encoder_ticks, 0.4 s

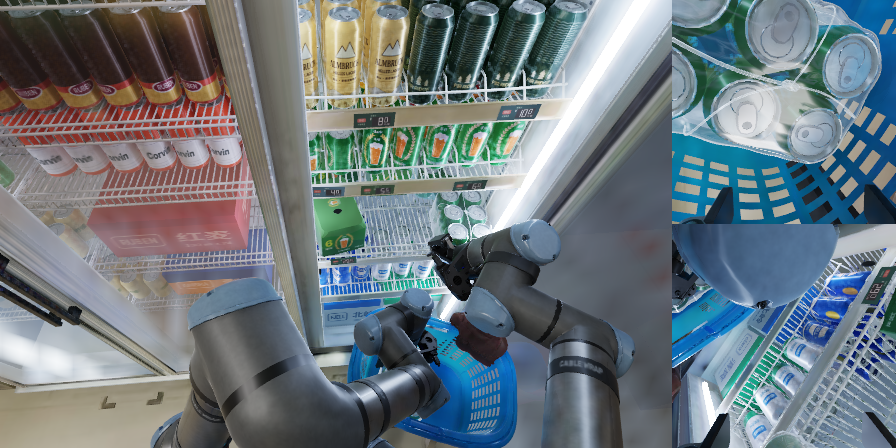R joints 57 -100 120 -121 -68 198, 496 -256 142, 36 22 -91, 69 60 41, 88. L joints 31 -62 113 -122 -101 23, 303 -132 -137, -34 17 -92, -93 -21 30, 87. Camera 73 2 890, 60 0 -80, -1 -100 0
2695,905,3409,677,1274,4306,88,2406,1347,3339,656,896,2306,87

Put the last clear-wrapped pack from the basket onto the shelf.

2695,905,3409,676,1275,4306,87,2406,1371,3344,629,895,2307,88
